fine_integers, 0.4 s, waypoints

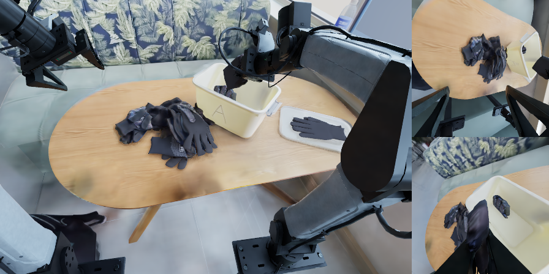R 424 -195 239, 70 37 -61, 19 -92 -35, 10. L 360 202 273, 32 -35 -88, 17 -89 42, 97. Camera -92 5 544, 66 -16 -74, -15 -99 8
42382,-19511,23929,-25061,-485,-11020,1022,36012,20231,27261,26853,3326,3965,9741

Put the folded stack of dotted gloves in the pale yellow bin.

44423,-22967,23262,-26365,-5680,-9090,0,35190,23881,28189,28105,2443,5628,9782
